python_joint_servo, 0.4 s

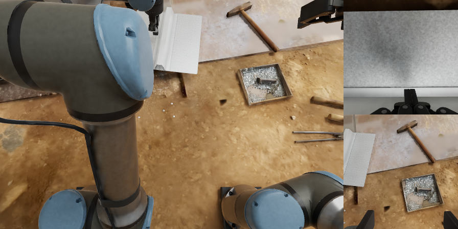R joints -74 -55 -110 -78 83 16, 379 -314 438, 48 0 -88, -2 -100 -1, 87. L joints -94 -125 -81 -65 89 -88, 679 60 92, -1 0 -100, 99 -12 -1, 2. Camera 57 0 758, 35 -1 -94, 0 -100 1
right.servo_j([-1.285, -0.965, -1.922, -1.364, 1.453, 0.272])
right.gripper.move(0.087)
left.servo_j([-1.648, -2.177, -1.415, -1.140, 1.549, -1.530])
left.gripper.move(0.002)

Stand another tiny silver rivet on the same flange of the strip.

left.servo_j([-1.648, -2.200, -1.435, -1.098, 1.549, -1.530])
left.gripper.move(0.000)
